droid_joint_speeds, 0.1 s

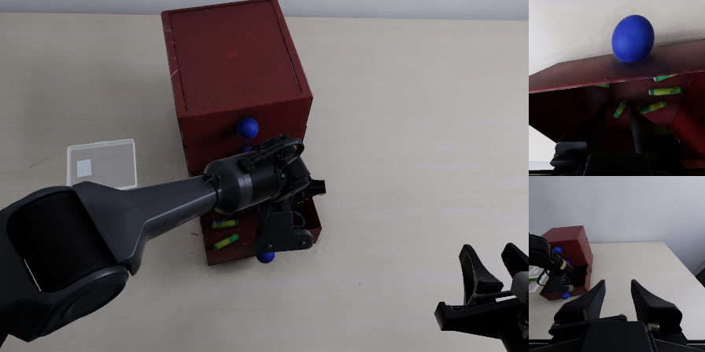R joints 4 14 -19 1 35 1, 175 -286 244, 91 8 -41, 8 -100 -2, 41. L joints -52 133 -98 13 53 113, 327 -51 30, 25 2 -97, -13 99 -1, 35. Camera 14 -19 722, 46 -3 -89, 3 -100 5

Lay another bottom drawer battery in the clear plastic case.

[0.00, 0.00, 0.00, 0.00, 0.00, 0.00, 0.58, 0.01, 0.03, 0.00, 0.00, -0.04, 0.00, 0.64]
